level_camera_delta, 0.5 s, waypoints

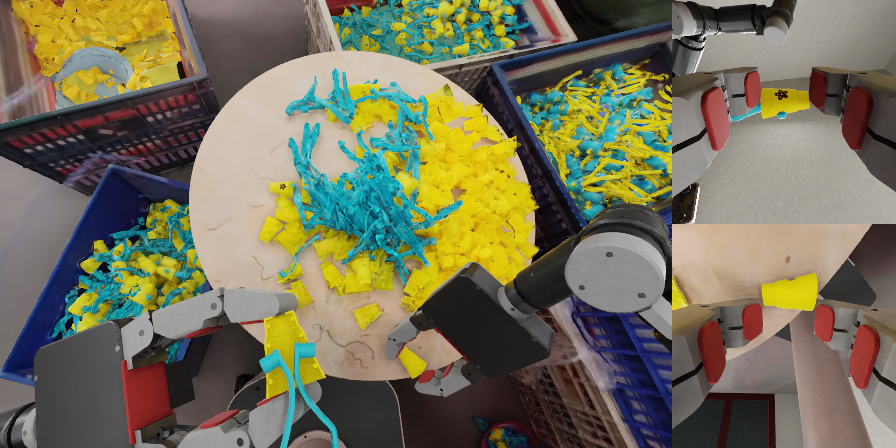R 191 645 -89, -30 86 -41, 66 -12 -74, 47. L -11 273 -24, 87 -41 28, -30 0 95, 51. Camera 668, 8 96 28, 100 -9 0

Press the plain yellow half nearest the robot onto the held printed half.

R501499501500500500503 L499498499500500500499
